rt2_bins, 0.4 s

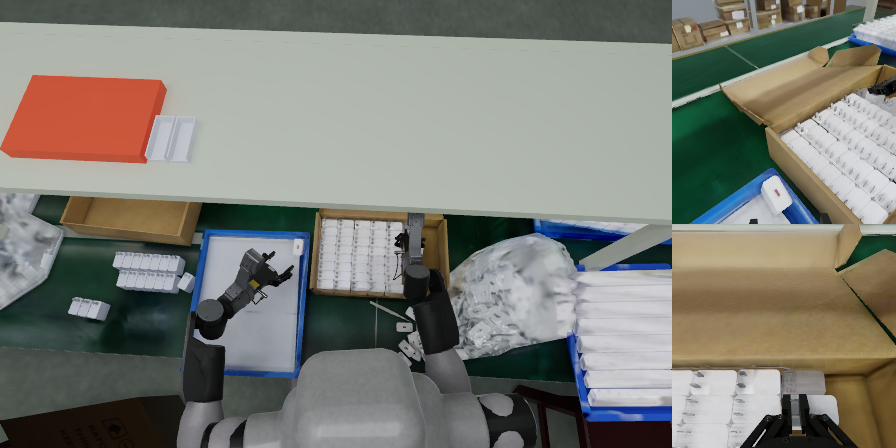R 494 -213 93, 74 -14 -65, -17 -99 1, 6. L 414 173 161, 63 -57 -53, -69 -73 -4, 60. Camera 79 30 1228, 38 -2 -93, -9 -100 -1

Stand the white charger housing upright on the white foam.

0 111 151 180 129 123 159 255 117 71 120 129 124 107 42
